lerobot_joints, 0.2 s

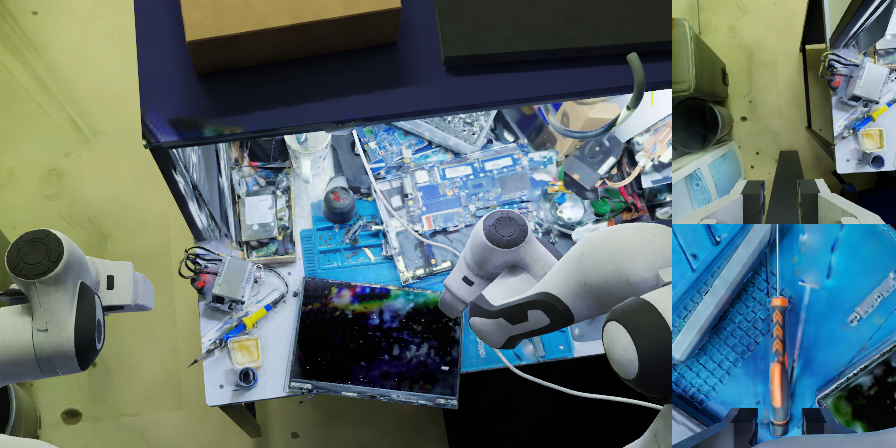R joints -7 21 21 -146 -27 164 -141, 412 -244 45, -1 1 -100, -70 71 1, 25. L joints 11 -38 -11 -158 -6 121 50, 335 394 303, 0 3 -100, 0 -100 -3, 19. Camera 10 44 1548, 33 -2 -94, -7 -100 0
{"right_j1.pos": -6.6, "right_j2.pos": 21.1, "right_j3.pos": 20.6, "right_j4.pos": -146.3, "right_j5.pos": -26.8, "right_j6.pos": 164.2, "right_j7.pos": -140.8, "right_grip.pos": 32, "left_j1.pos": 11.1, "left_j2.pos": -37.9, "left_j3.pos": -11.3, "left_j4.pos": -158.1, "left_j5.pos": -6.2, "left_j6.pos": 120.6, "left_j7.pos": 50.2, "left_grip.pos": 24}

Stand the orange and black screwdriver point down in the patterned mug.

{"right_j1.pos": -3.8, "right_j2.pos": 23.8, "right_j3.pos": 17.3, "right_j4.pos": -144.8, "right_j5.pos": -30.0, "right_j6.pos": 165.9, "right_j7.pos": -139.0, "right_grip.pos": 32, "left_j1.pos": 11.1, "left_j2.pos": -37.9, "left_j3.pos": -11.3, "left_j4.pos": -158.1, "left_j5.pos": -6.2, "left_j6.pos": 120.6, "left_j7.pos": 50.2, "left_grip.pos": 26}
